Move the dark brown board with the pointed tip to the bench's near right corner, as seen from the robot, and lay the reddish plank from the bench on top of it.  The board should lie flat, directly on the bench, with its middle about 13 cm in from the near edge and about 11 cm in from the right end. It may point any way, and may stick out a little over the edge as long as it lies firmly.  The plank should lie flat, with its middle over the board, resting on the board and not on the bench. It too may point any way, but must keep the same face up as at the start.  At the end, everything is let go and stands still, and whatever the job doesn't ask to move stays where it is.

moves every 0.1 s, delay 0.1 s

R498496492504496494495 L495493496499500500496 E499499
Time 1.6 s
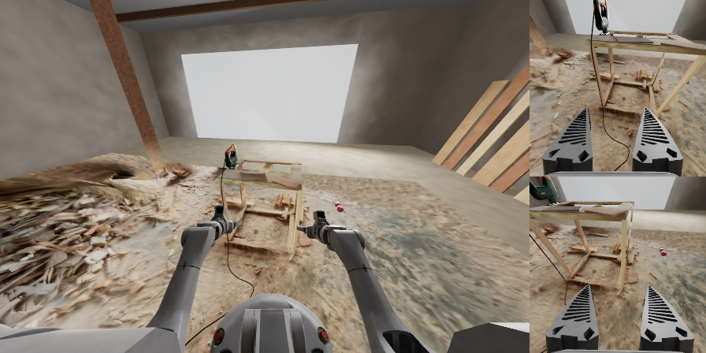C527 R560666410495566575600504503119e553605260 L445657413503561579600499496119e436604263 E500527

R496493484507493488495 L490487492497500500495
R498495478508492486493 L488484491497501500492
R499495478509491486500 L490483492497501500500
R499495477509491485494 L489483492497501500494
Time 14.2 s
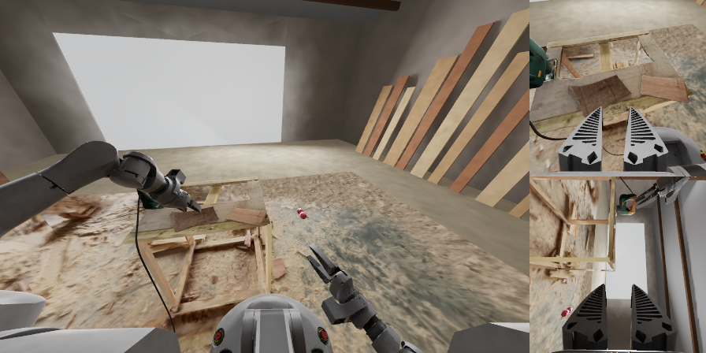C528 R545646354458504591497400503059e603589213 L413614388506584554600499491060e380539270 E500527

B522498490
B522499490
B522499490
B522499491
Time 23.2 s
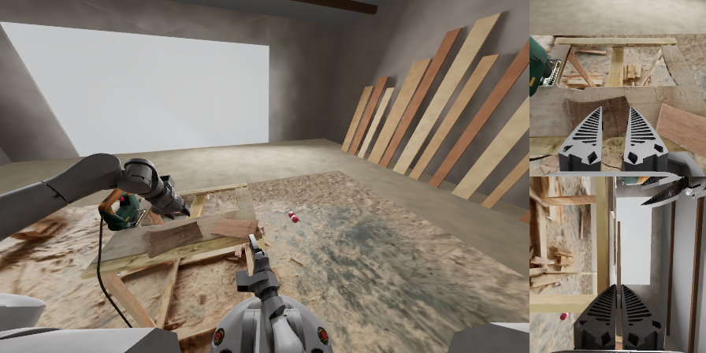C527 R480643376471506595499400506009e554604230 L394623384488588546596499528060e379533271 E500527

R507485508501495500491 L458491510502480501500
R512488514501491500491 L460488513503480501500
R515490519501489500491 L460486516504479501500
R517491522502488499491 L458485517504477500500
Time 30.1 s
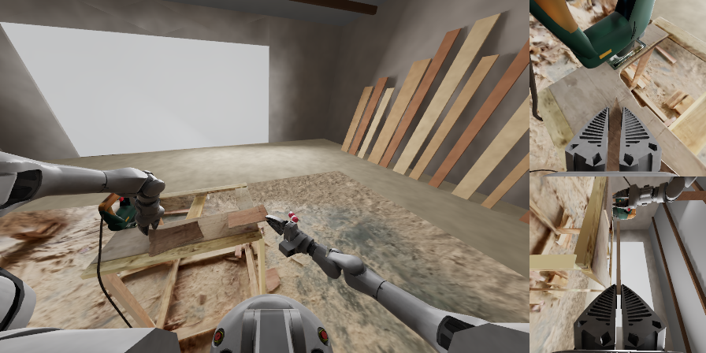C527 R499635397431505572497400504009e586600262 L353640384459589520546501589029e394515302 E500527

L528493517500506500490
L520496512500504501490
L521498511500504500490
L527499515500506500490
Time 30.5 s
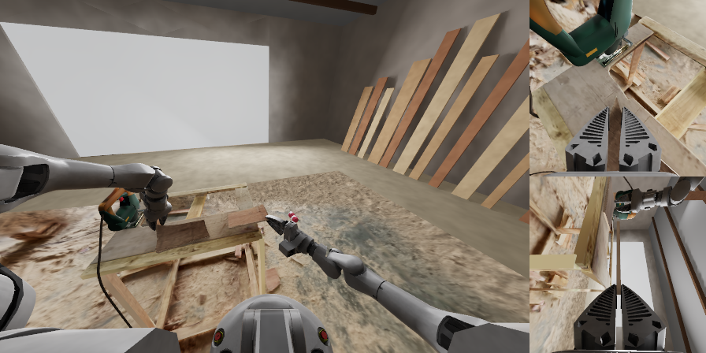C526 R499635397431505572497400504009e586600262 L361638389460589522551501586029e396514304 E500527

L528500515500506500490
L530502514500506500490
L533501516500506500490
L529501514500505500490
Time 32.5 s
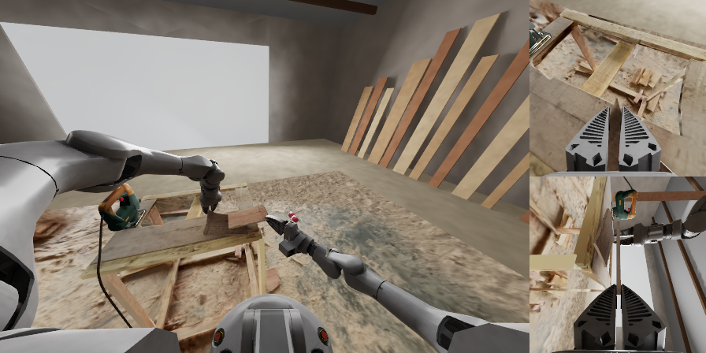C526 R499635397431505572497400504009e586600262 L418639418471589536579501561027e423517323 E500527

L529503512500505500490
L529503510500505499490
L517502506500503499490
L514504505500502499490
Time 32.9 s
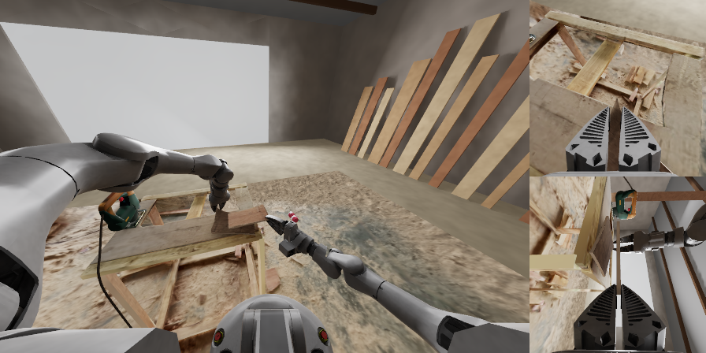C526 R499635397431505572497400504009e586600262 L427639422473589538582501557027e430518325 E500527

L514506505500502499490
L515506504499503499490
L512505503
L509506502e503509501
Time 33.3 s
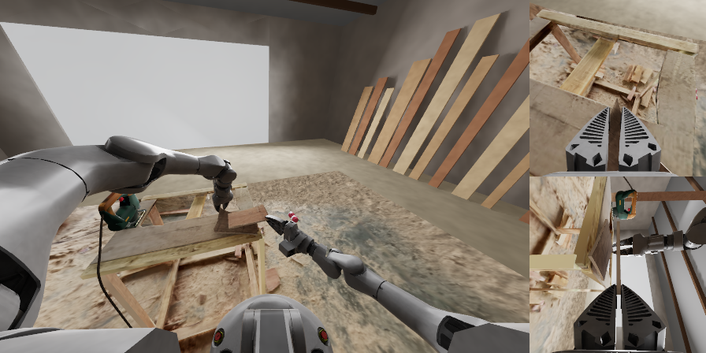C526 R499635397431505572497400504009e586600262 L431641424474589538584501555026e433520326 E500527

L506508501e500509500
L499510498
L498508499
L500506501
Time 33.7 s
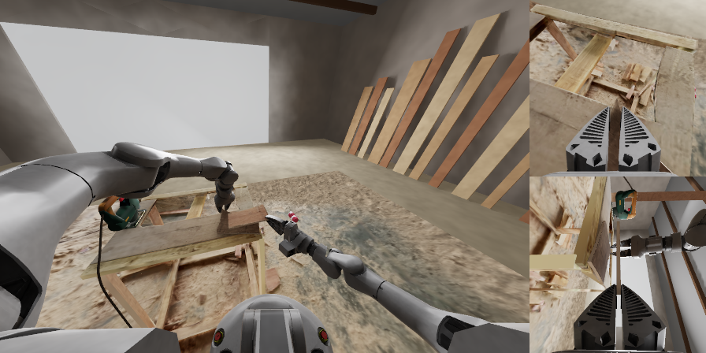C526 R499635397431505572497400504009e586600262 L432643424475589537584500555026e434523326 E500527

L501506501
L501505501
L501503501
hold
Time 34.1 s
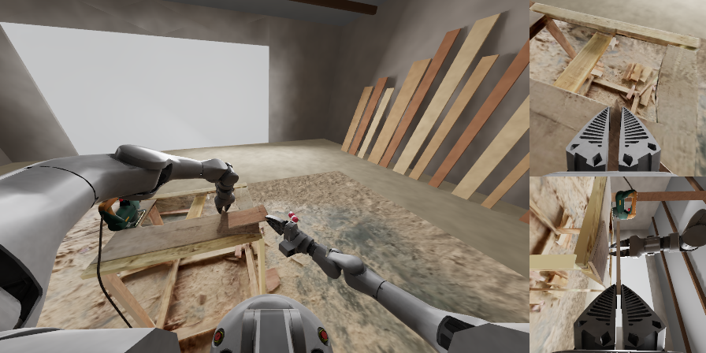C526 R499635397431505572497400504009e586600262 L432645424475589537584500555025e435524326 E500527

hold
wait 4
L500500500501500500531
L500500500501500500531
L499499500500500500520
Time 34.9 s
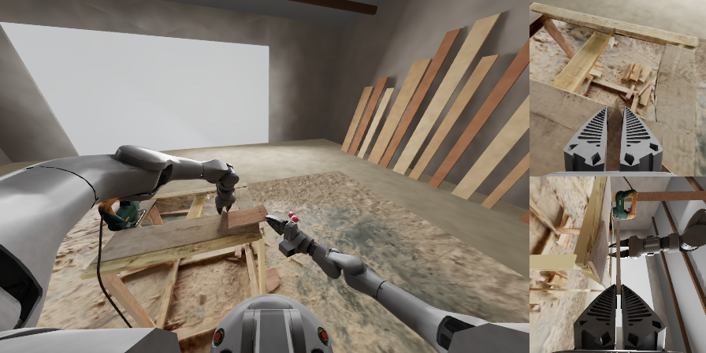C526 R499635397431505572497400504009e586600262 L433645424476589538584500554051e435524326 E500527

L499498501
hold
hold
hold
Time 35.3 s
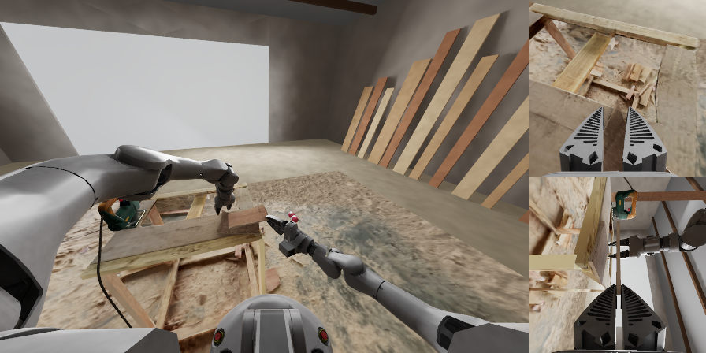C526 R499635397431505572497400504009e586600263 L433645425475589538584500554054e434523326 E500527

R497507500 L500488499
R493515500501499501491 L499477499
R492516499 L492470493501501501500
R494512501 L487470486502502501500
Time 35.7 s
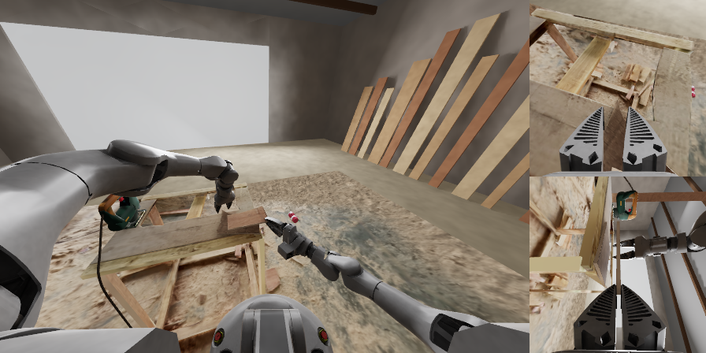C526 R497640397430504571498400504009e584601264 L433638423476589539585500553054e430519325 E500527

R496507500 L485477488
R497505500 L483479486502502501500
R497505499 L480479480503504502500
R497506499 L479479478503504501500
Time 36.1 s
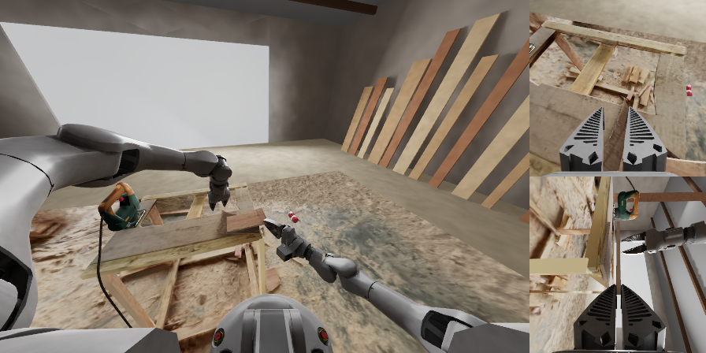C527 R496642397430504572498400503009e581601265 L427630416476587542588500548054e418511320 E500527

R498504499 L485484486e482479486
R498503499 L487487490502501501500e491480489
R498503499 L493482494503502500500
R498503499 L493485493502502500500
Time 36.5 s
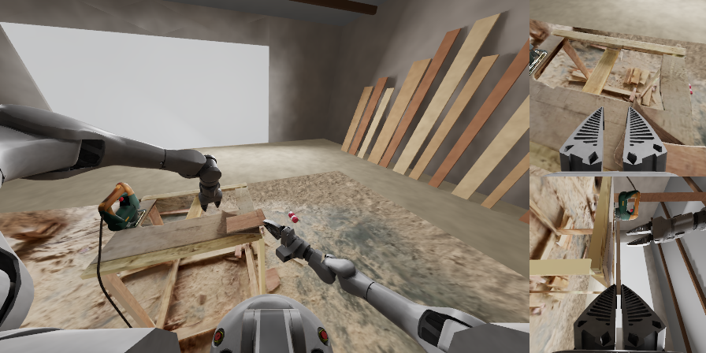C527 R496643397430504572498400503009e581601266 L422625410477586545589500546054e410504314 E500527

R498502499 L492490493501502500500
R498502499 L493493493e497486493
R499502499 L494494494501501501500e502484495
R499502499 L499489500
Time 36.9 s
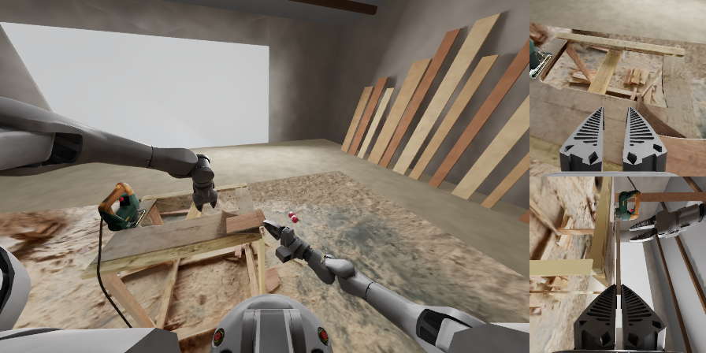C527 R495644398430504572498400503009e580601266 L418623407476586546590501544054e407501310 E500527

R498502498 L501492500
R498502498 L499496497501501500500
R498501499 L497497496e502490497
R499502499 L497496497e504488498
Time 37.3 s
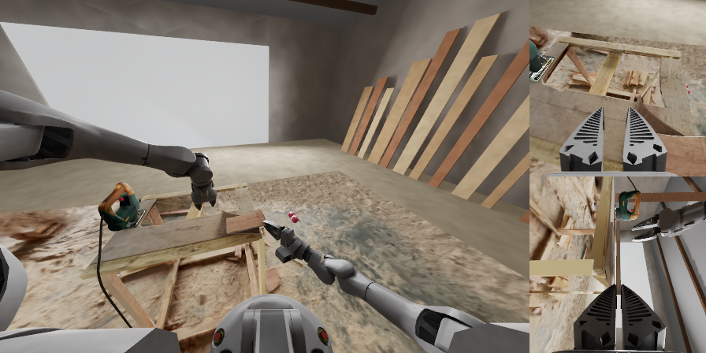C526 R495644397430504572498400503009e580601266 L417622405477585547590501543054e407498309 E500527

R499502499 L500492501
R498501499 L501496501
hold
hold
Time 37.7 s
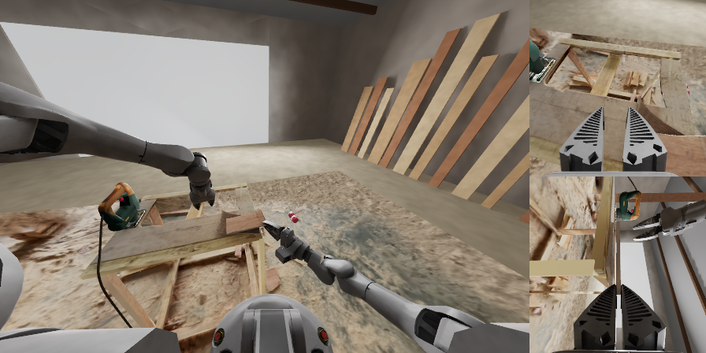C526 R495645397430504571498400503009e579601267 L417620406477585548590501543054e407495308 E500527

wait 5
R500502500
R500504500
R501505500
R501505500
R500504500
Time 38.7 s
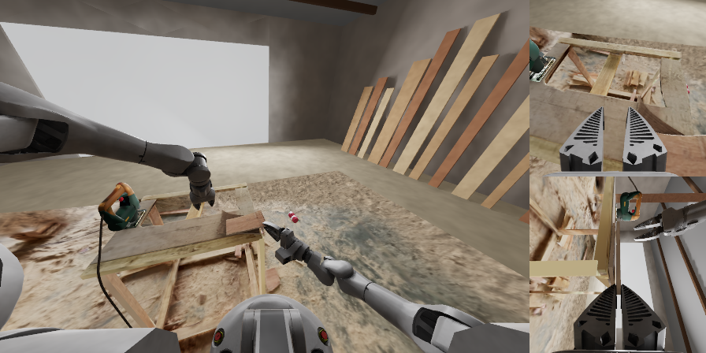C526 R495647397430504571498400503009e579601267 L417620406477585548590501543054e407495308 E500527

R500503500
R500502500
R500503500
R500503500
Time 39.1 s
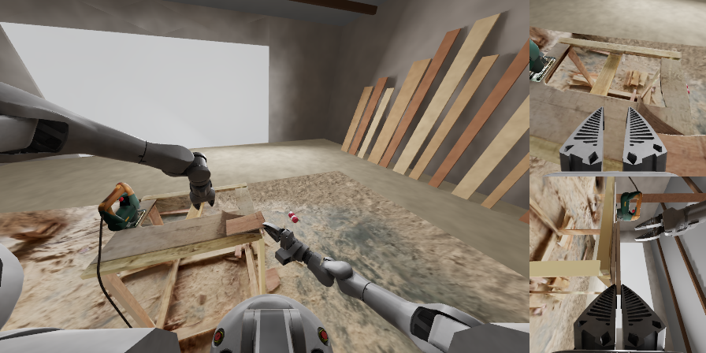C526 R495647397430503571498400503009e578601268 L417620406477585548590501543054e407495308 E500527

R500504500
R500504500
R500504500
R500500500
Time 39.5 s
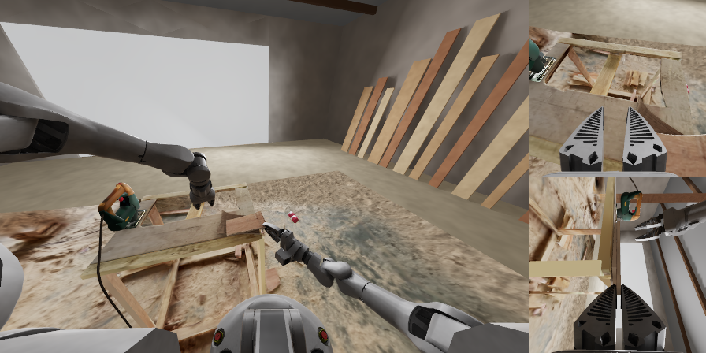C526 R495648397430503571498400503009e577601268 L417620406477585548590501543054e407495308 E500527

hold
hold
R502502500
R502502500
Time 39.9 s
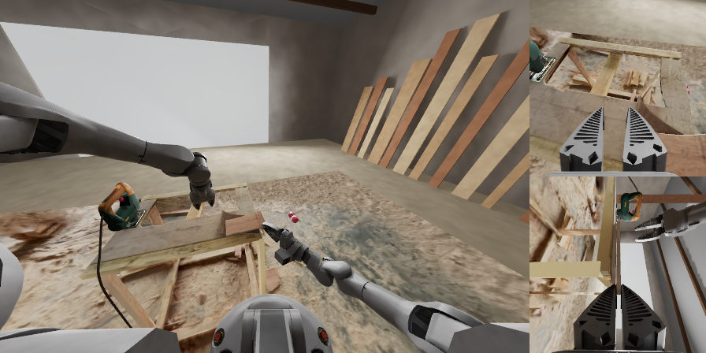C526 R494648397430503571498400503009e578601268 L417620406477585548590501543054e407495308 E500527

R502501500500500500514
R502501501500500500513
R501501501500500500511
hold
hold
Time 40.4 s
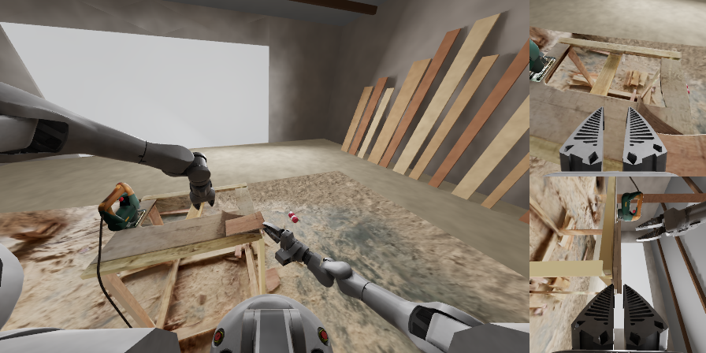C526 R495648397430504571498400503021e578601268 L417620406477585548590501543054e407495308 E500527

hold
R505499494500500501509
R511499488500500500509
R517500482500500500515
R519501482499501500511
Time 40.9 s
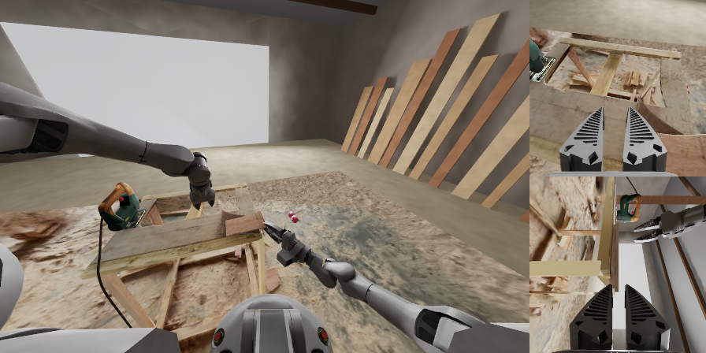C526 R498647394429503571498400502034e581601265 L417620406477585548590501543054e407495308 E500527

R515502486499501500505
R513501489
R513498491
R511498492
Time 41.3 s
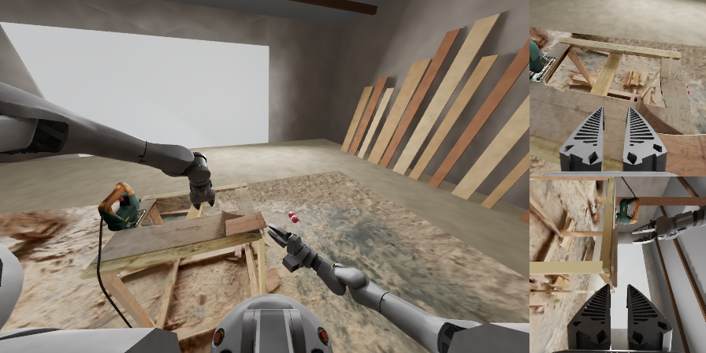C526 R502645389429503571498400502038e586601260 L417620406477585548590501543054e407495308 E500527

R509499493
R508500495
R507500497
R507500498
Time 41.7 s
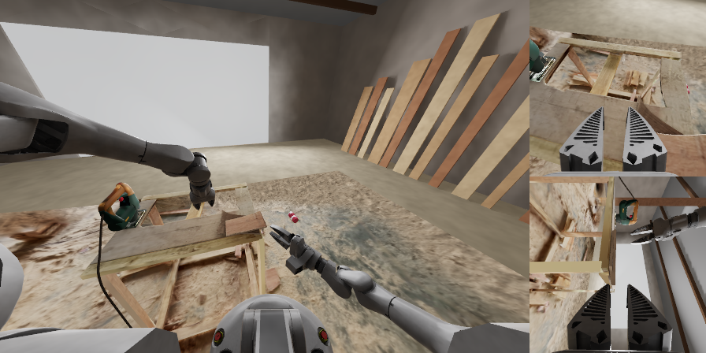C526 R505644386429503571498400502038e589600257 L417620406477585548590501543054e407495308 E500527

R507500497
R506500497
R506500498
R505500499
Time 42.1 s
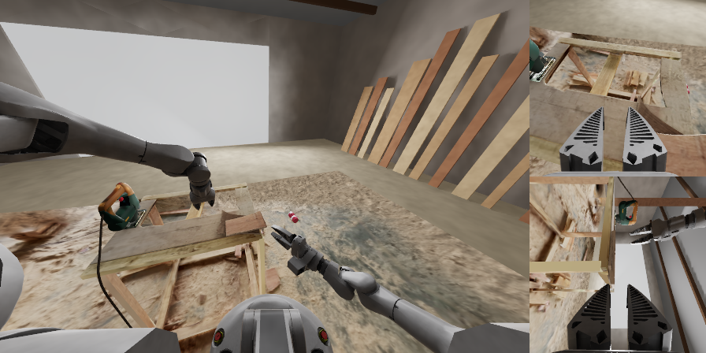C526 R506644385429503571498400502038e591600256 L417620406477585548590501543054e407495308 E500527

R504501500
R503502501
R503501501
R503501501
R503502501
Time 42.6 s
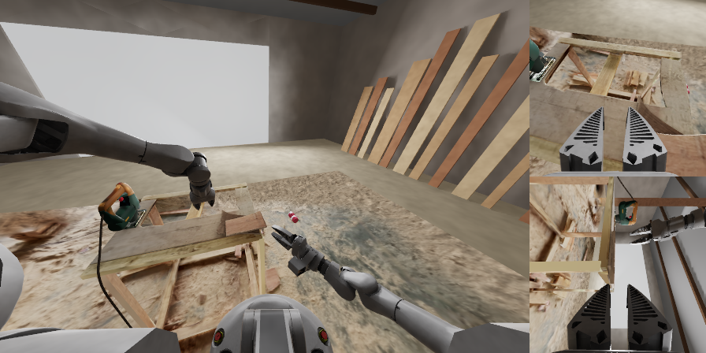C526 R506644385429503571498400502038e591599255 L417620406477585548590501543054e407495308 E500527

R502501501
hold
hold
hold
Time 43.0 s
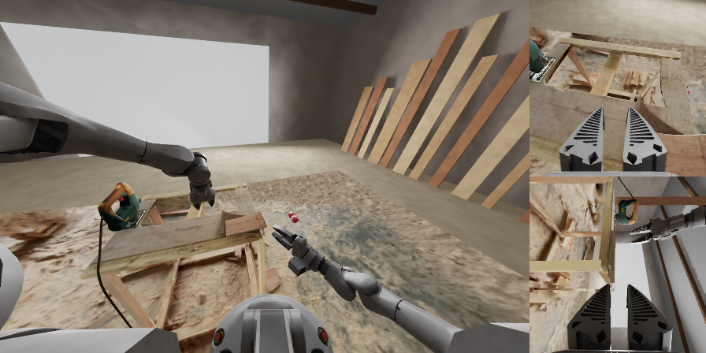C526 R507644385430503571498400503038e591599255 L417620406477585548590501543054e407495308 E500527

hold
hold
hold
hold
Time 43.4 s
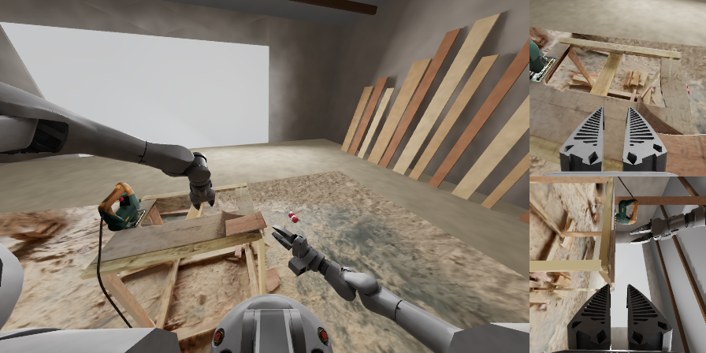C526 R507644385430503571498400503038e591599255 L417620406477585548590501543054e407495308 E500527

hold
hold
hold
hold
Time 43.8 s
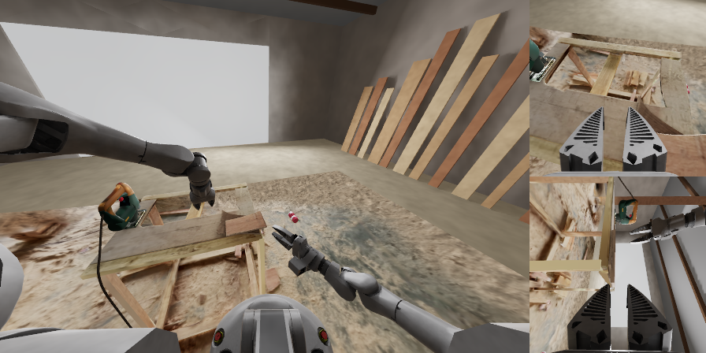C526 R507644385430503571498400503038e591599255 L417620406477585548590501543054e407495308 E500527

done
